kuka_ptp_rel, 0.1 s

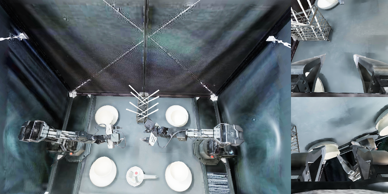R joints -9 -2 32 20 9 1, 61 3 148, 7 76 -64, -89 34 30, 49. L joints 2 -23 62 78 20 -67, 77 148 114, 36 -67 -65, -92 -15 -36, 62. Camera -206 5 1248, 45 -1 -89, 2 -100 2

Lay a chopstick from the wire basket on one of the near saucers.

R: PTP_REL {A1 0.60, A2 -0.03, A3 -2.26, A4 -7.86, A5 5.43, A6 -0.92}
R: GRIP(43.8)
